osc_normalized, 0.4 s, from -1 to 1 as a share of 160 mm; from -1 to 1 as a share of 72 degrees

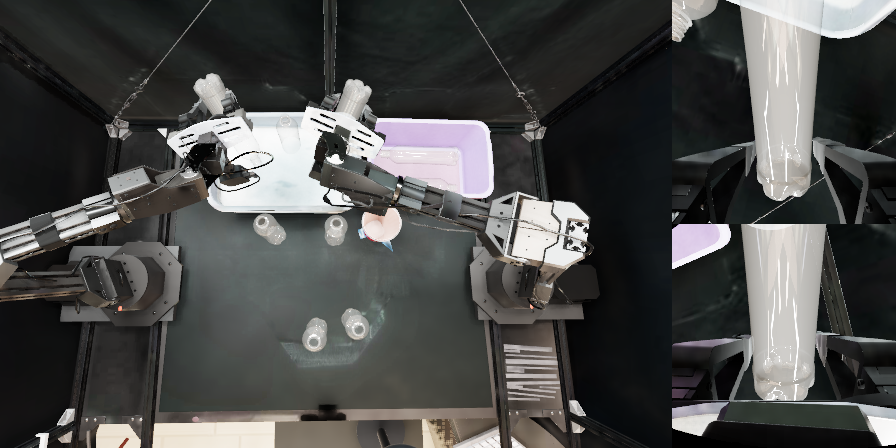R 346 -47 271, 81 -19 -55, 34 92 18, 50. L 346 216 282, 89 4 -46, -18 95 -27, 50. Camera -2 0 857, 18 -3 -98, 0 -100 3

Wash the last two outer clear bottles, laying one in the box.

[-0.082, -0.627, -0.266, 0.241, 0.242, -0.245, 0.24, -0.180, -0.411, 0.040, -0.234, -0.082, 0.132, 0.25]
